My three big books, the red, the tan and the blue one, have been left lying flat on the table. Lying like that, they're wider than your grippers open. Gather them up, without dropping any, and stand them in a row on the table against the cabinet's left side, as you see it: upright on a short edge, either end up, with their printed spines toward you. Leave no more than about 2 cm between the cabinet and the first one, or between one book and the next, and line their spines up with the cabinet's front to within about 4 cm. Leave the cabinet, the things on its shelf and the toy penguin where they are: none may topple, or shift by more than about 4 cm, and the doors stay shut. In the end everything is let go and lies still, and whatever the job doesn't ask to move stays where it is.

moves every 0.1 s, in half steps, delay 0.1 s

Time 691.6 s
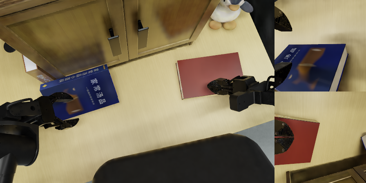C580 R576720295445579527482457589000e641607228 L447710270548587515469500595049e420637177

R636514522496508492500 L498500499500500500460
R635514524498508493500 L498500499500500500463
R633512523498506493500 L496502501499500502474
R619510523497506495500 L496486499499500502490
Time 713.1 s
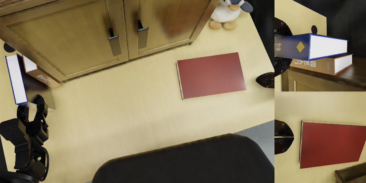C580 R618724301451583528487462592000e641606237 L414701282475550583596501529035e421626155

L490506568
L495512540
L499516516
L502516501500500500519
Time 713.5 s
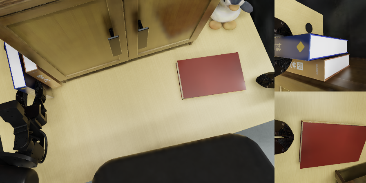C580 R618724301451583528487462592000e641606237 L412702291475549584596501529035e422632162

L503510499501500498519
L504510495496500499517
L503516491494500498508
L504514493
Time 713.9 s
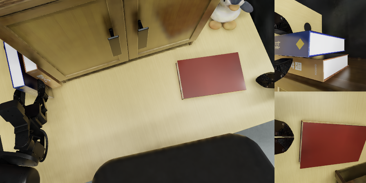C580 R618724301451583528487462592000e641606237 L412702292475548584596500529052e422632162

L503514492
L503512492
L504508495
L503506497
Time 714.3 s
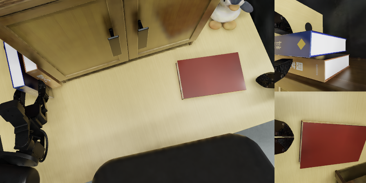C580 R618724301451583528487462592000e641606237 L412702292475548584596500529053e422632162

L501504498
L508504469
L518506441
L515508454
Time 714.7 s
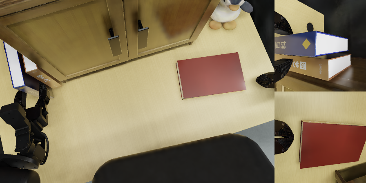C580 R618724301451583528487462592000e641606237 L414703286475549584596500529053e422630159

L513506456
L515498444
L513506454e518484466
L503528484498500499462e524512491
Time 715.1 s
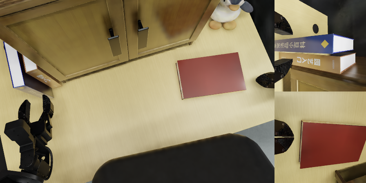C580 R618724301451583528487462592000e641606237 L417705277475550583596500528053e425628154

L496544505500500500462
L494560504500498500470
L497560508500498500488
L494536525
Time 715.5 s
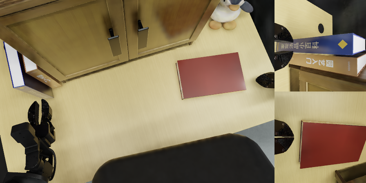C580 R618724301451583528487462592000e641606237 L416716277475550583596500529016e429632156

L488510542
L485494550
L489496540
L493498534
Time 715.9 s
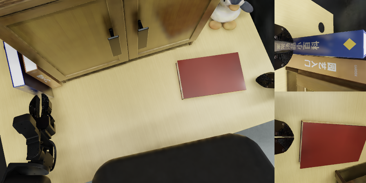C580 R618724301451583528487462592000e641606237 L414717285475550583596500529016e430636161

L495496522
L496496520
L494498517
L494496519
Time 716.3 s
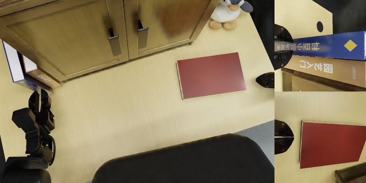C580 R618724301451583528487462592000e641606237 L413717288475550583596500529016e429638164

L494496517
L496496518
L497496516
L497496516
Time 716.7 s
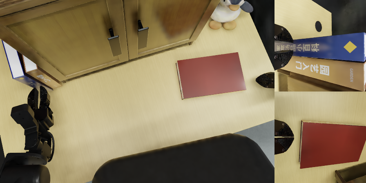C580 R618724301451583528487462592000e641606237 L412717291475550583596500529016e429639166

L498498512
L499498508
L501498504
L499496504
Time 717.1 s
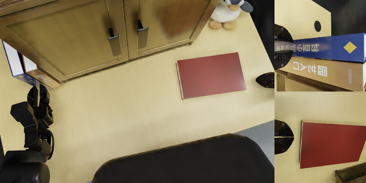C580 R618724301451583528487462592000e641606237 L412717292475550583596500529016e429639166

L499496504
L499498502
L504496489
L508496477
L520496447499500497500
L527496425497500497500
L554502440494498475484
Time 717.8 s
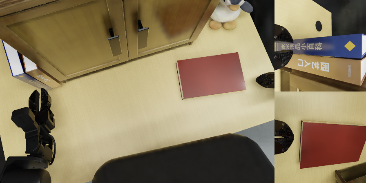C580 R618724301451583528487462592000e641606237 L416716284476550583596499529016e430637161

L575506466492496455484
L585500490494496448490
L590504494494496443500
L598504497496494444500e539514490
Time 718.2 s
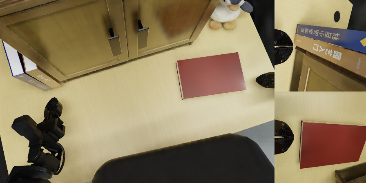C580 R618724301451583528487462592000e641606237 L433717280494560580588465533000e432635156

L602504498497492444500e552520490
L612506499497486444500
L615508502497484446500
L627508504494482449500
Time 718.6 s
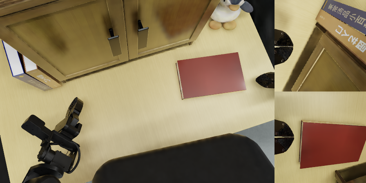C580 R618724301451583528487462592000e641606237 L455718281512560579564434540000e443639156

L631510506490478453500
L636508509487478458500
L634510509484478461500
L635508513478478463500
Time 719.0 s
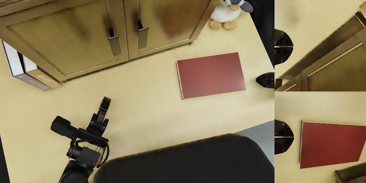C580 R618724301451583528487462592000e641606237 L482720283518562576534423555000e460643158

L635510513475478466500e573516533
L635506518473480468500e566514541
L639508514468484470500
L637504518466486470500
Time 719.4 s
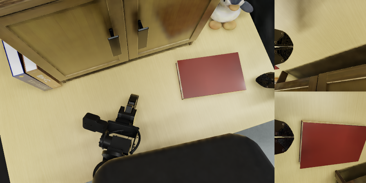C580 R618724301451583528487462592000e641606237 L508722285523573564507433574000e473647167

L637504518465488472500e492534592
L623504518468494477500e475534606
L613502514471500480500
L572502511479500487500
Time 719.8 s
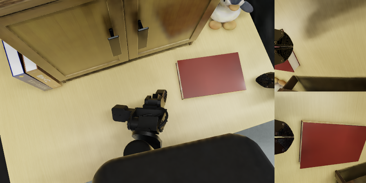C580 R618724301451583528487462592000e641606237 L533724288534582547489454588000e475652183

L545498511488500492500
L518502502495500496500
L506502500
L499504496
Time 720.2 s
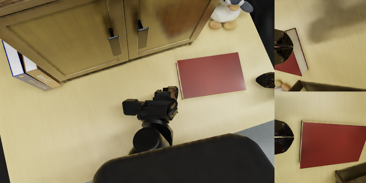C580 R618724301451583528487462592000e641606237 L539723289537582543487459590000e473653192

L499504496
L499504497
L499504497
L499502497
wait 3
R496518499486500497500 L503520499
R493538496474500496500 L506540500
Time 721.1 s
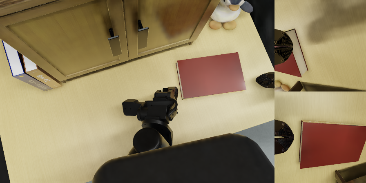C580 R618726299452585523486467593000e640608238 L539725289537582543487459590000e473653193

R488544504474502496500 L508552501e487502532
R489544509474502496500 L508548503e487502538
R486538510475502498500 L508544503
R484534511480502497500 L510540501
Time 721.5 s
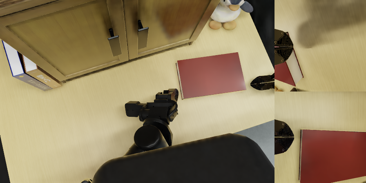C580 R617735298455589505485487598000e636616242 L541735289537583543487459590000e471654199

R478522509490502499500 L520524503
R475510506496502501500 L525510506
R473504497 L528500509
R470502496 L528498509
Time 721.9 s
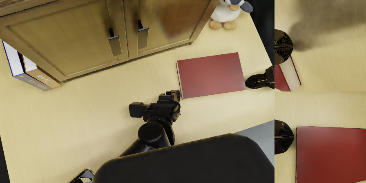C580 R612738299456590501487493599000e632620244 L545739289537583542486460591000e470653206

R482500496 L518498508
R484498497 L517492506
R475486492 L511480493497504497500
R469474485499498504500 L503468486491502495500
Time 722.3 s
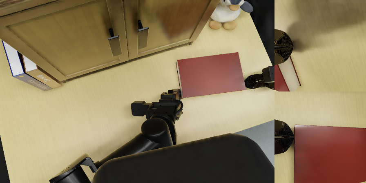C580 R612738298458591501487493599000e634617243 L544740289535584541487461591000e467652211

R461460479 L493452483489502494500
R456454475497498503500 L489442482487502494500
R446454465 L479442480485502493500e451496509
R442454464 L475442479485500493500e448496510
